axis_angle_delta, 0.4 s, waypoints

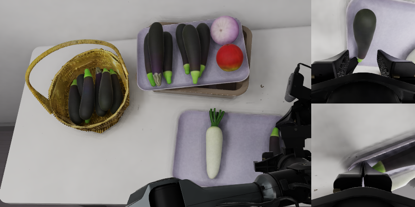R 322 -185 18, -5 61 -79, -90 31 30, 0. L 216 -161 73, 44 1 -90, -4 100 -1, 51. Camera 0 3 863, 42 16 -89, 3 -99 -17

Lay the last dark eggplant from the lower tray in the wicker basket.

right position: 0.0 0.0 0.0; rotation: -0.25 0.31 0.92 0.1
left position: 0.1 0.2 -4.6; rotation: -0.76 0.16 0.63 0.2; gripper: 5.2
